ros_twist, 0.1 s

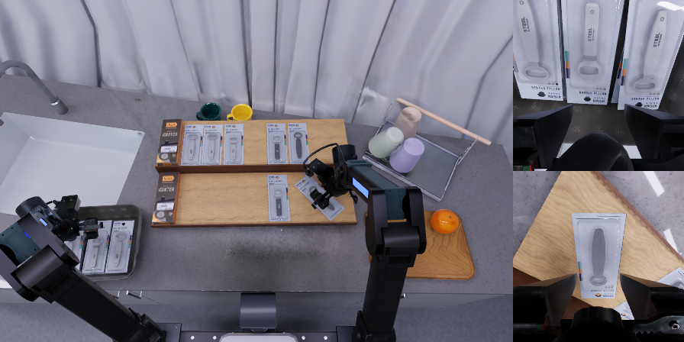R 419 -203 89, 20 17 -97, -67 75 0, 57. L 288 528 92, 28 6 -96, -15 99 2, 57. Camera -5 -6 1035, 47 2 -88, 1 -100 -1

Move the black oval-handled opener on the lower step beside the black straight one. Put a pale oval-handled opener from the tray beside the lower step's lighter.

right_twist: {linear: {x: 0.000, y: 0.000, z: 0.000}, angular: {x: 0.00, y: 0.00, z: 0.00}}
right_gripper: {position: 0.056}
left_twist: {linear: {x: -0.063, y: 0.092, z: -0.009}, angular: {x: 0.01, y: 0.05, z: 0.00}}
left_gripper: {position: 0.057}
